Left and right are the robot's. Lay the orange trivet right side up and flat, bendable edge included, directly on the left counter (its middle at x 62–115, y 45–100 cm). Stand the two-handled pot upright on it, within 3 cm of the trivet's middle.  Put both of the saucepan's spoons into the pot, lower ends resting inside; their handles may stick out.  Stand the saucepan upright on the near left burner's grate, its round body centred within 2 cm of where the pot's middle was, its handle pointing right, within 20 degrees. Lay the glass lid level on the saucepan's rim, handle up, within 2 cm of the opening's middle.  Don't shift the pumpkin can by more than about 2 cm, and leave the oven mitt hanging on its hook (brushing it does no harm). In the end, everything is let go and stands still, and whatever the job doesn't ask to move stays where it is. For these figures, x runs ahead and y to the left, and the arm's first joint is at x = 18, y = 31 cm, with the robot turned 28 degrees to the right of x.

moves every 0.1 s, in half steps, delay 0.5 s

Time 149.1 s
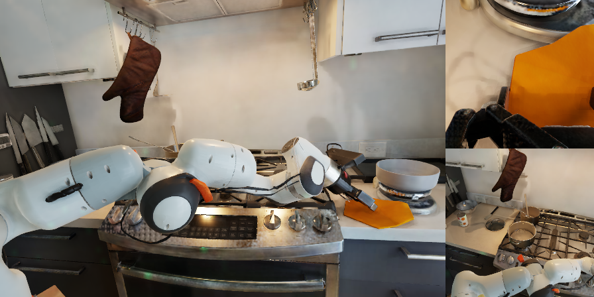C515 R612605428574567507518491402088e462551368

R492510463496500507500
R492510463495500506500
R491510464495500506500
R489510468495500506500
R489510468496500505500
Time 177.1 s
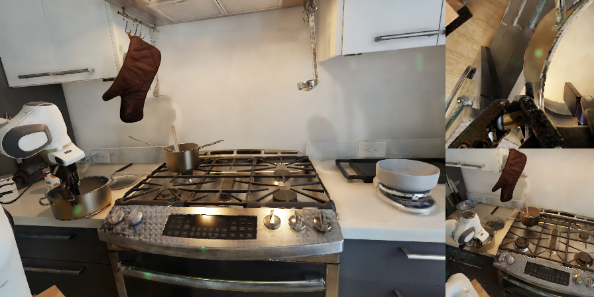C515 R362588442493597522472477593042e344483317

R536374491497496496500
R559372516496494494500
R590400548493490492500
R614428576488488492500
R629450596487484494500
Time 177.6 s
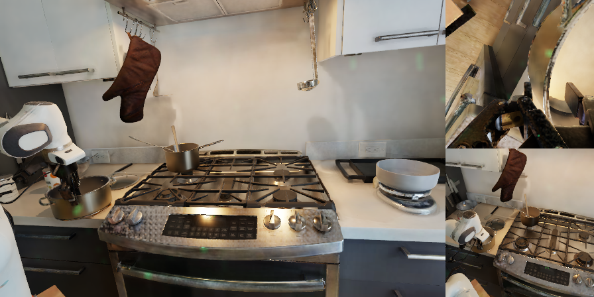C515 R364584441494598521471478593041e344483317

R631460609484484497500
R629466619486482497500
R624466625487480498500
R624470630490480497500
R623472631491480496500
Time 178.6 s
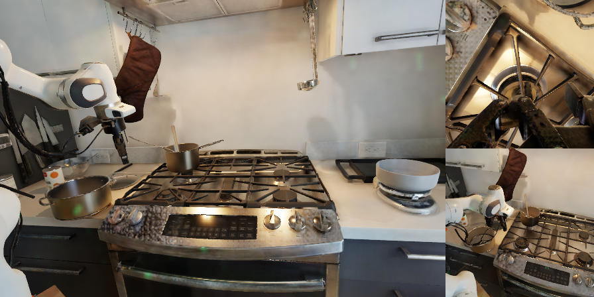C515 R407561470506599515455490589041e367473347

R633518632491490505500
R623522618487492500500
R610518607486490497500
R586510584487492496500
R569502565489494495500
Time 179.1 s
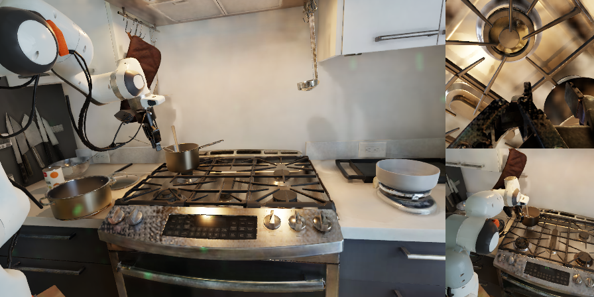C515 R432557493512598515443494582041e405477365

R541496538489496495500
R523492518492498494500
R512490503492498494500
R510488494491500491500
R508490488491500491500
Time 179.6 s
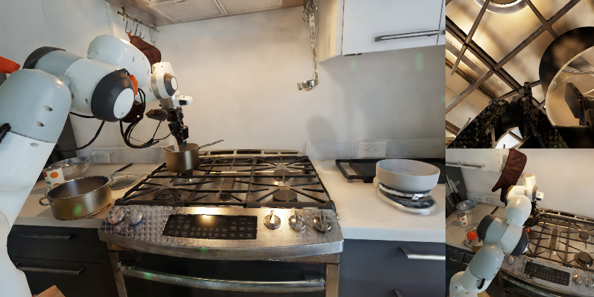C515 R452562512510599513438496579041e425494382

R508492488491500491500
R504494491492500494500
R504498493494500495500
R504498495
R504500497
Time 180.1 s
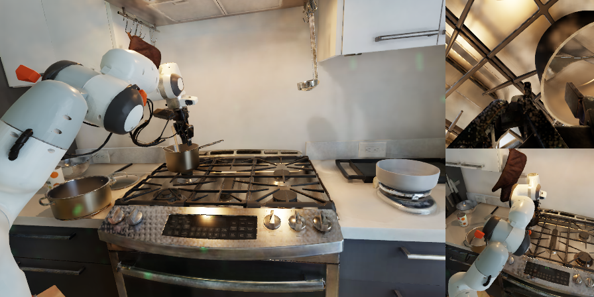C515 R455561515509599513438496578041e426500388

hold
hold
hold
hold
hold
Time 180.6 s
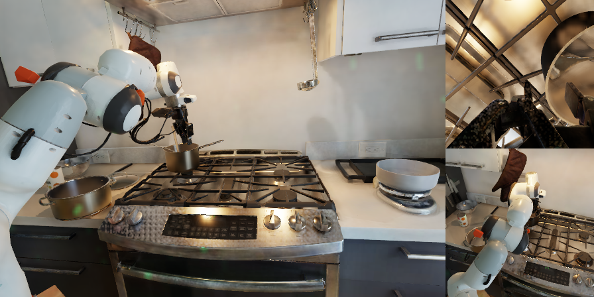C515 R455560514513599509438501578041e425500389

R498520508
R499536515
R500556522
R501570530
R503570530
R506564529506502501500
R506554525507502499500
R507544521507504499500
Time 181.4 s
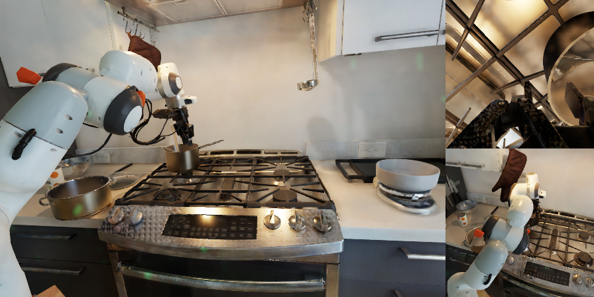C515 R455565514512599507437502578041e425502391

R503528517507504499460
R500516513507504499460
R498506513505504498461
R497500510505504498472
R497500510505504498481
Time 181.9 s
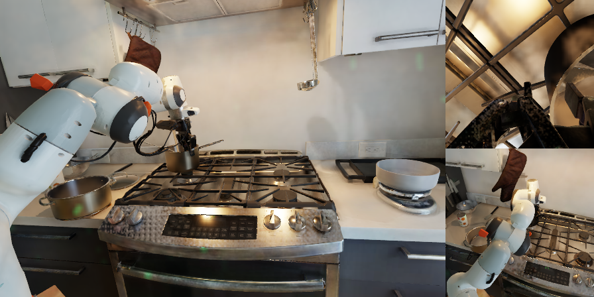C515 R456576517512599507436502577041e427506393

R501500507505504498491
R501500507505504498493
R499500506505502498493
R496476500503500499493
R495454493
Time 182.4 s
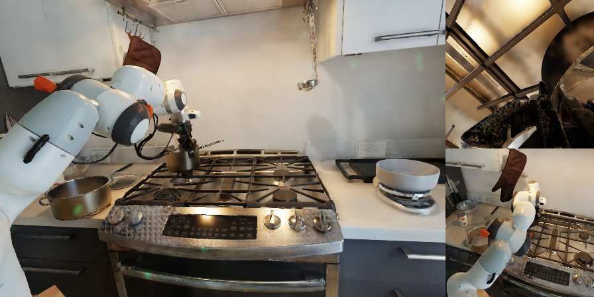C515 R456578518511599508436502577006e427507394

R482446451501510498493
R470438412501518498493
R456440367500526500493
R448444334500530500493
R444448319501534498493e403336348
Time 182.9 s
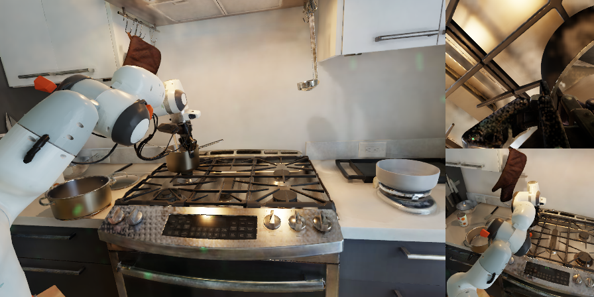C515 R457578518512599509438501578006e427504391

R443454312501536494493e363342353
R444458310502536492493
R445458313501538489493
R450456320502536487493
R454456330503536486493
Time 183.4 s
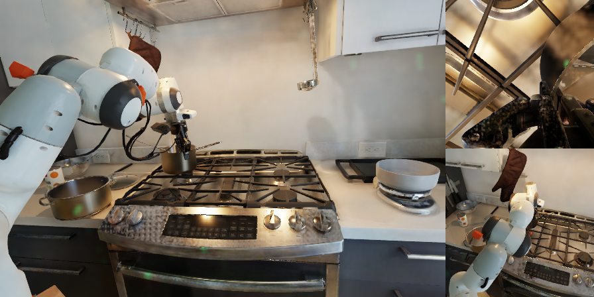C515 R451575502510599507449499586006e423492379

R464454364503526484493
R474454394505520485493
R489452441507510486493
R496452480508502488493
R496452507508496493493
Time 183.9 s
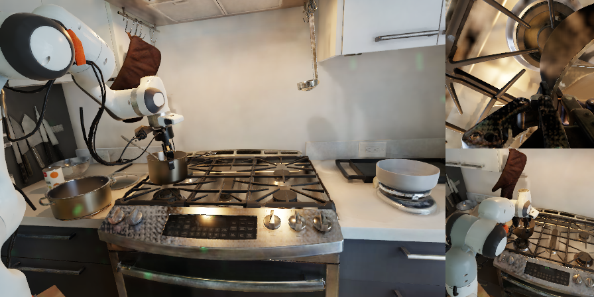C515 R440576470508600502471500596006e401474360

R496456522509494495493
R493458528510494498493
R495458529509494500493
R495460524507494499493
R496468518505496498493
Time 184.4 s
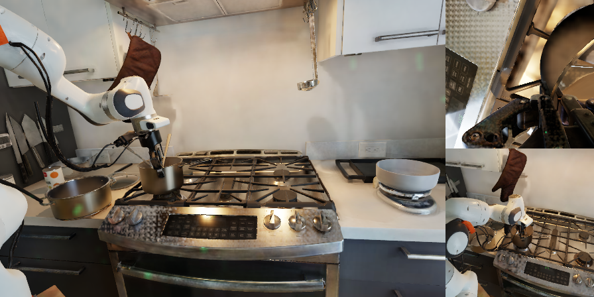C515 R438575453515599499482504598006e378470352

R497478512
R496492503
hold
R497506496
R497506496
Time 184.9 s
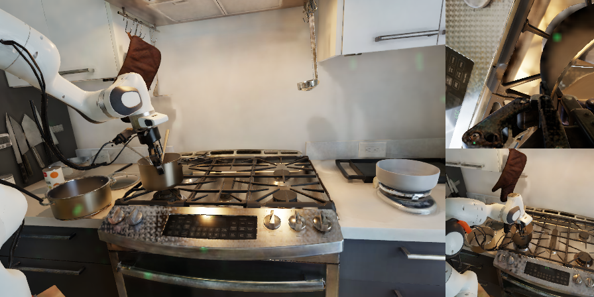C515 R437571456516599503479500598006e376470351

R497506496
R499506497
R500506500
hold
hold
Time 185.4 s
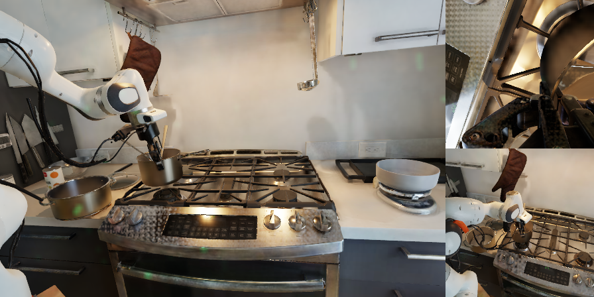C515 R437569457517599504479499598006e374470351

hold
hold
R501496503
R501496503
R499516502
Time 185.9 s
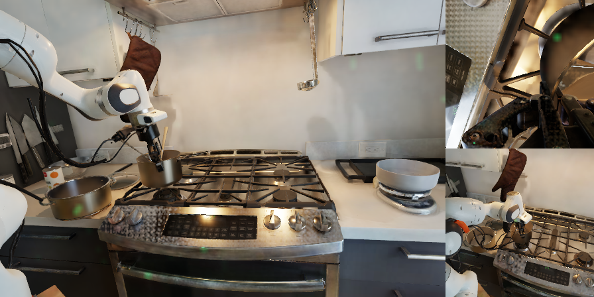C515 R437570457515599503479500598006e375470351

R500536500
R500548500
R500556500
R504546502
R504532502
R505518503501500494529
R507512504501500494529
R505510503501500494528
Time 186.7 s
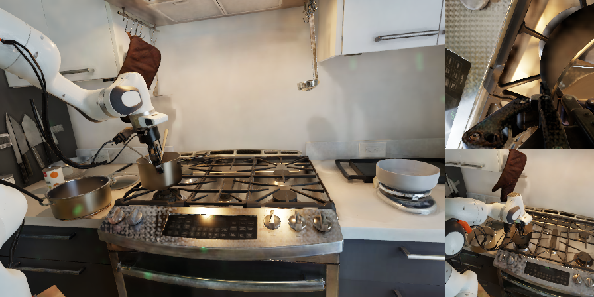C515 R436574457513599503479500598006e377470352

R500522491498500495518
R494506481495500497509
R490482480
R484438483496506500500
R474400485496510503500
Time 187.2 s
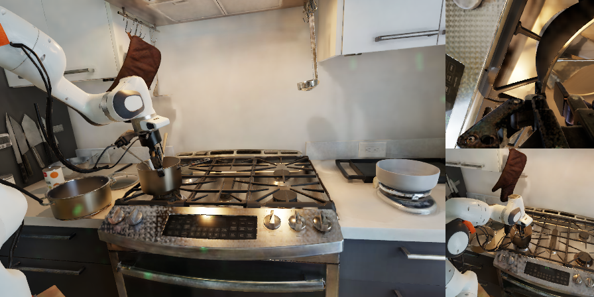C515 R437574459514599505478498598026e379470352

R458406508498536508500
R443426530500558513500
R434466548500574518500
R435494560499582524500
R443508566500584527500
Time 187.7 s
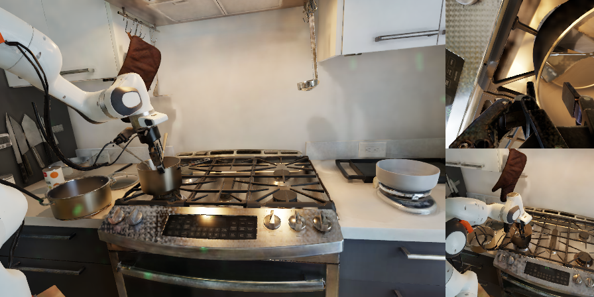C515 R437569459517598504480499598035e377470352

R450512571501586530500
R456510567502578528500
R458508562500572527500
R466508548498556526500
R469508536498542523500
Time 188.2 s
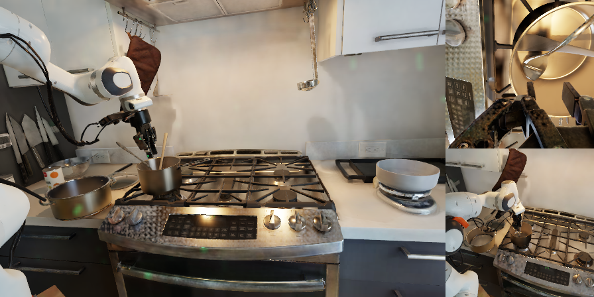C515 R427558467515599502524495597035e378471354

R475510519496524518500
R479510507494512513500
R481510497493504510500
R481508493492500507500
R485508490492500507500
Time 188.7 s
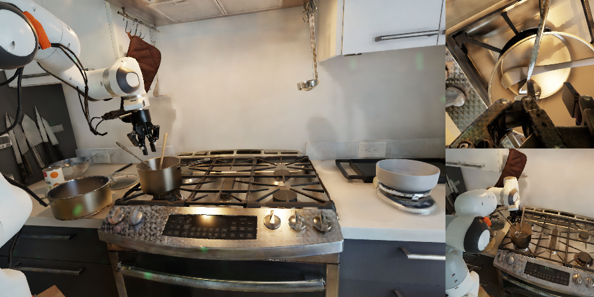C515 R422558479506600503563494577035e394472359

R485508490493498505500
R489508495493498505500
R493506496
R498504499e505502504
hold
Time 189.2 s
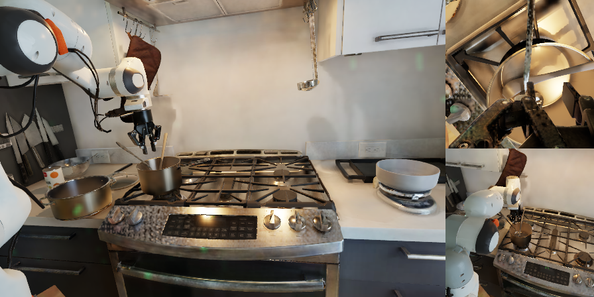C515 R421559480502600502568497573035e400473361

hold
hold
R499496497
R499496497
R499498497
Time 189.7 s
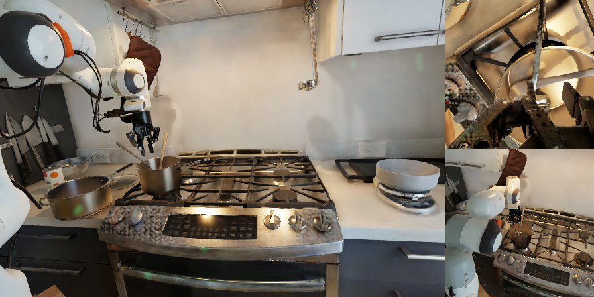C515 R419560480500600499567501574035e402473362

R499498497
R499498497
R500498496
R500498496
hold
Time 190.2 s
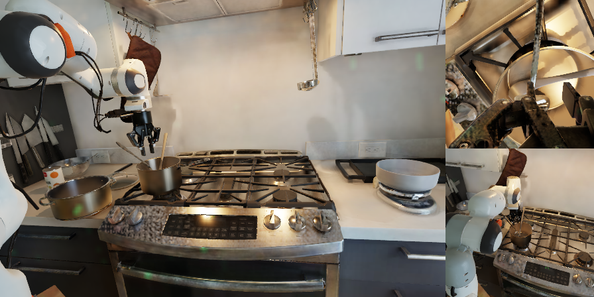C515 R419560480500600499567501574035e402474362

hold
R502504496
R501504498
R501506498
R501504498
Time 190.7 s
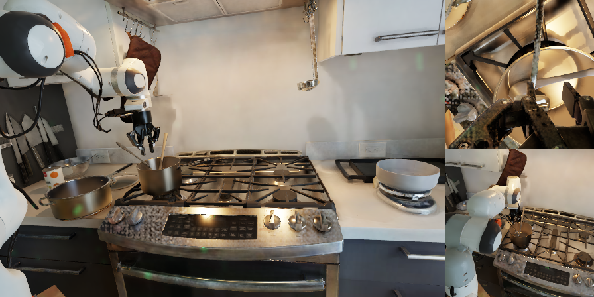C515 R419559480499600499567501574035e401473362

hold
hold
hold
hold
R496522498503502499500
R492542494
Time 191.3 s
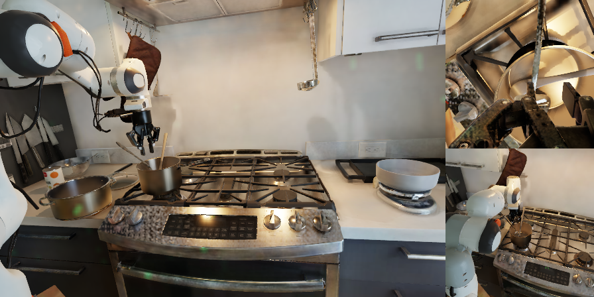C515 R419559479499600499567501574035e401473362

R490564493503504499500
R489576495
R494572499503506499500
R496564505504506497500
R499544511504504497464
R497528514505504498464
R496516518505504498467
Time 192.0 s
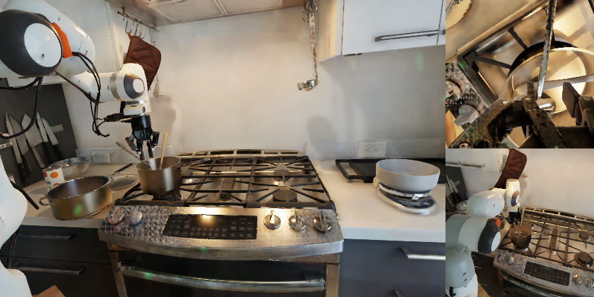C515 R417566477499600498567502574035e401473362

R497508519505504498477
R497506519504502497487
R497506519504502497490
R487484514503494499490
R476460508502486501490
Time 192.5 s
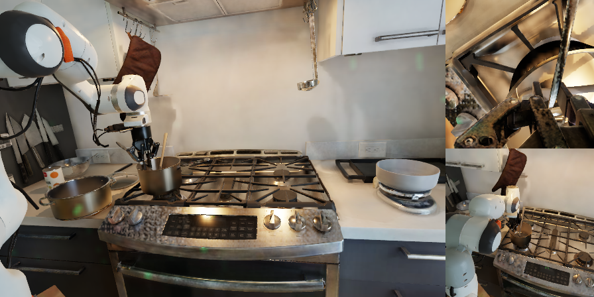C515 R417574476499600498568502573012e401473362

R463424498501472503490
R455388487499462502490
R457356461496448498490
R455338442496438494490
R432352425496426489490
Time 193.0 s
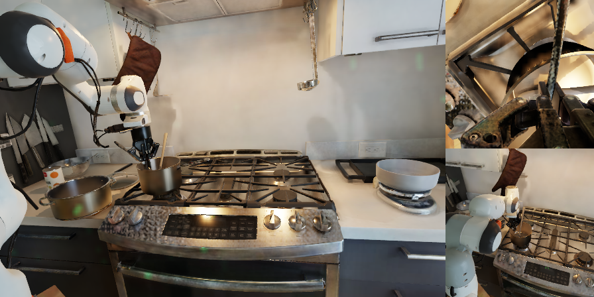C515 R416573478501600500566500575009e398473361

R409372413496418485490e325498416
R371418408497414483490e336510404
R343460407497414483490
R328500405496416485490
R329522403496418485490
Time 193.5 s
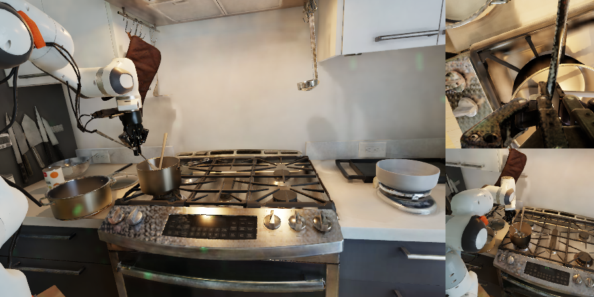C515 R408553474499600500542500591009e385471355

R337544409500422487490
R344558419502424487490
R361570434504430491490
R375576446504436491490
R406568461504450493490
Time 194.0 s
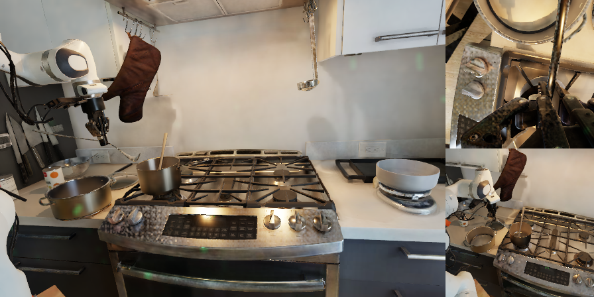C515 R378545462508600501489499599009e363472340

R432556471502460496490
R465532485501474498490
R485516495500484500490
R496506500501492503490
R497502501501494503490
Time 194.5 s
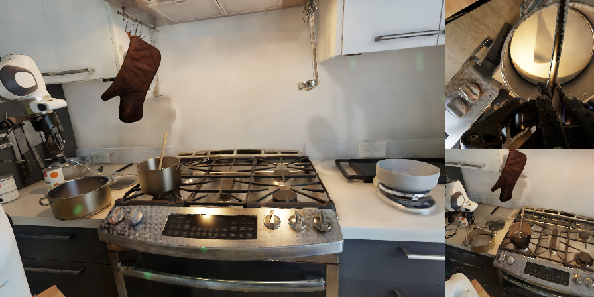C515 R349556449513599507449500586009e354476326

R496502500499494502490
R496502498499494502490
hold
hold
hold
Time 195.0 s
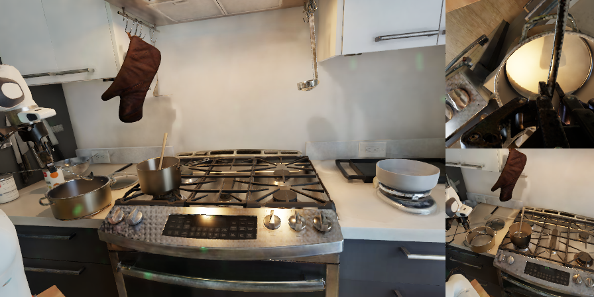C515 R345560448514599509442501581009e353477323

hold
hold
hold
hold
hold
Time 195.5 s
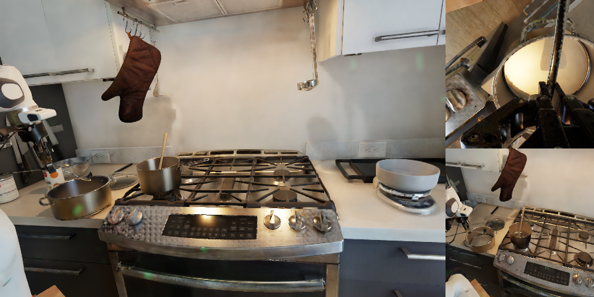C515 R344560447512599509440500580009e353477323

hold
hold
hold
R501524503
R503550504
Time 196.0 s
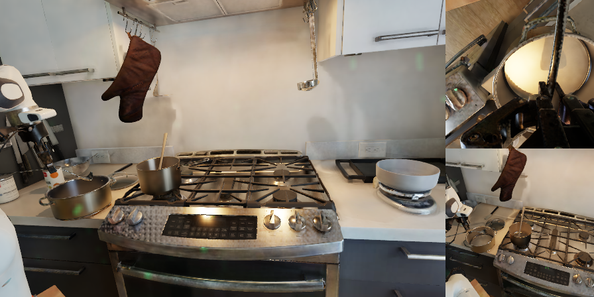C515 R345560447513599509440500580009e352477322

R503590508
R505620509
R503624508
R503616508
R498590508
R496568509
R491540509
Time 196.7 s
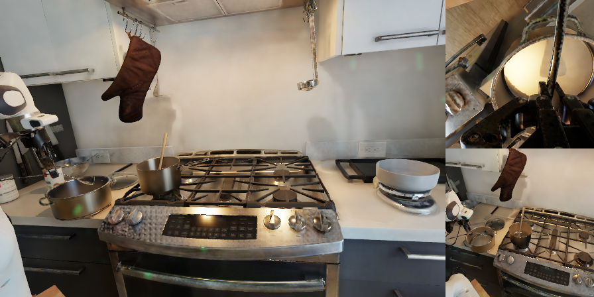C515 R346570448514598510439501580009e351477325

R489520508
R488516501498502504522
R487514496496502503522
R487514496496502503521
R491510500499502502513
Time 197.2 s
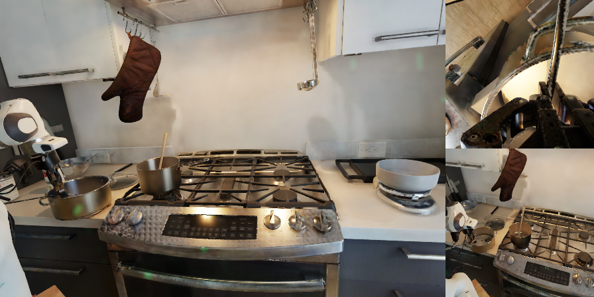C515 R348586450514599510439500580009e352476332

R496478503
R499446502
R505396504501498498500
R508356502
R550346516502482496500
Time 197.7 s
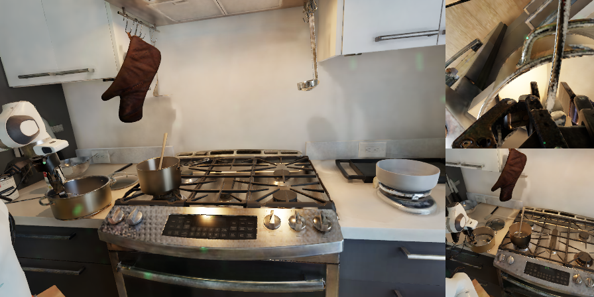C515 R347588449513599509440501580031e353475333

R589352528503468495500
R633378538503456495500
R654404544500450496500
R665428550499444497500
R666444557499442497500
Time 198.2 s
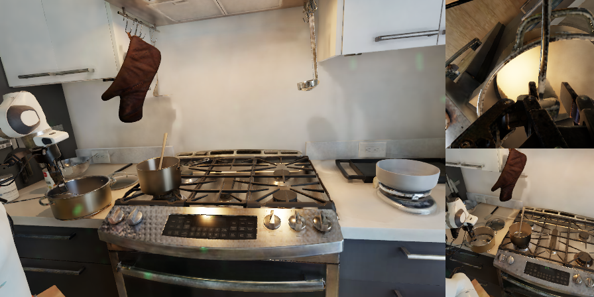C515 R348574453512599510440499580031e356474332

R665464568501440498500
R665478576503438499500
R663498580504438500500
R664512583504438500500
R655520580504442500500
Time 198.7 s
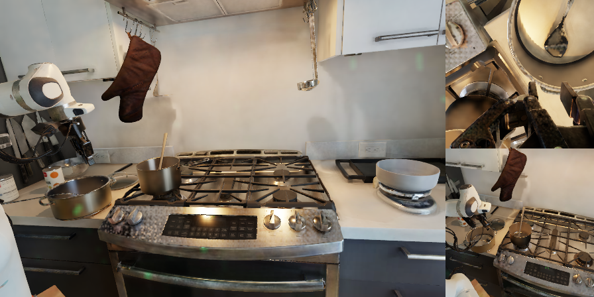C515 R378558462512598517421500561031e362472333

R645522578505446498500
R613514564505454498500
R585504553505462498500
R545490535503474499500
R520480523504484497500
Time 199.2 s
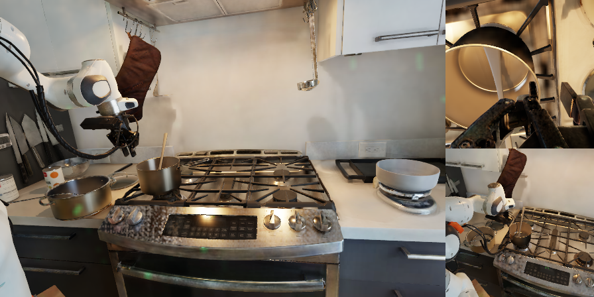C515 R411560475507597522405500530031e377469345

R505472513504490497500
R499470506502492496500
R498472504502492496500
R499474502502492496500
R498478499501494498500
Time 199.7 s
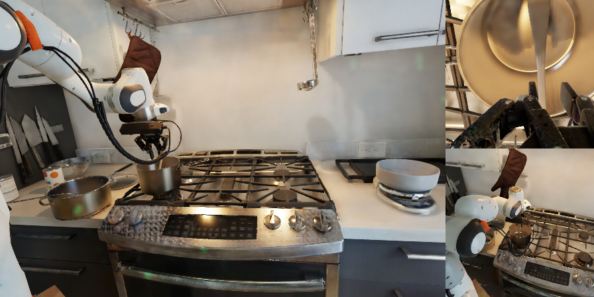C515 R428566483502597525401499512031e391470356

R498484495
R498490490
R498494490
R498498490
R498500495
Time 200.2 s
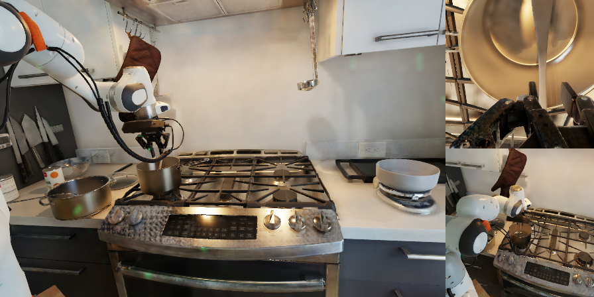C515 R428563485502596526400500509031e392471356

R497502496
R498502499
hold
hold
hold
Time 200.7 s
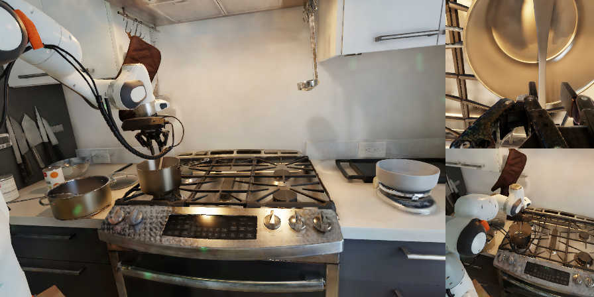C515 R428562484503597526400501508031e391470356

hold
R498524508500502500500
R499546515500506500500
R499570524501506498500
R504588533501508498500
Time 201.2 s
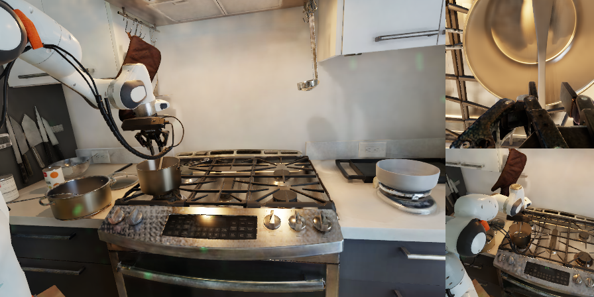C515 R428562484502597526400500508031e391471356

R505586536504508497500
R504578538504506497500
R503552530504504497468
R501528525506504496468
R500512522506504496472
R502502519506504496482
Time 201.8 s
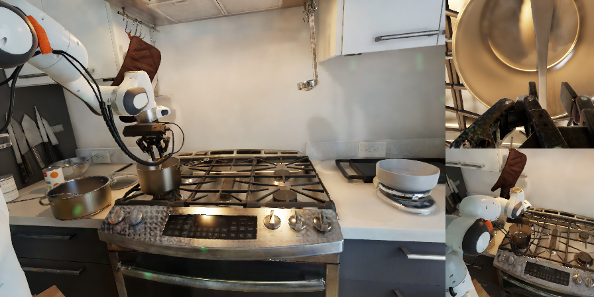C515 R428571485501597524400499510031e394472359

R500502518504504495488
R500502518504504495488
R506482521504508497488
R512462521503512499490
R523430522503518499490
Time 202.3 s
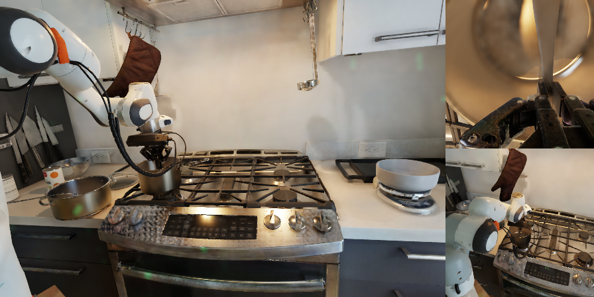C515 R428578487501597524401499510012e398473363

R532402520500524500490
R543378508495532502490
R552360494490540502490
R527362482488552503490
R497372474487560505490
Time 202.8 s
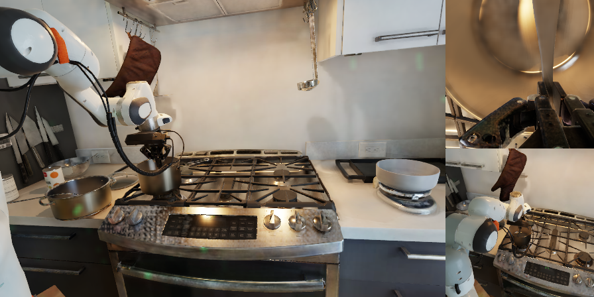C515 R428574490504596527401500516012e398473362

R432420467486560506490
R375464463485558508490
R340500459483554507490
R328518456483552507490
R335532450484550505490
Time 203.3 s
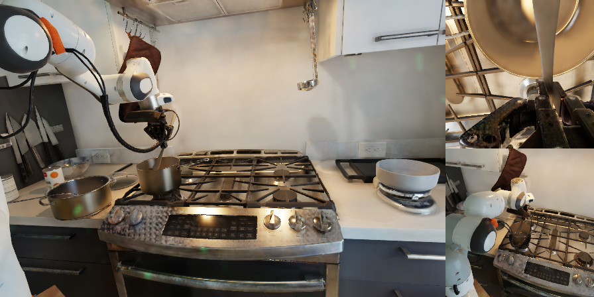C515 R434552492509597523409499541012e396472361

R344540446487548505490
R351550445487544505490
R356558445488540503490
R370558447489536504490
R382556454490532502490
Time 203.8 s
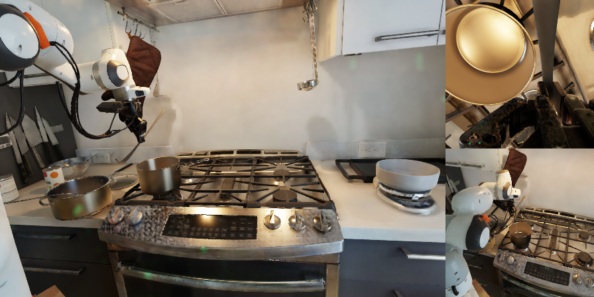C515 R404550489508599513428497570012e391472360

R412544466493524501490
R435536477495518502490
R468522489497512501490
R489514495499508502490
R501508498
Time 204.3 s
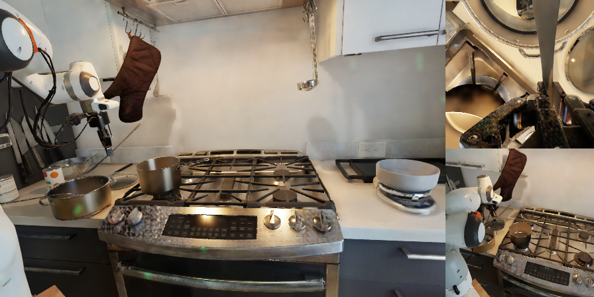C515 R372561481507600505449499586012e386471360

R504504500
R505504498
R505502498
R505502498
R505502498
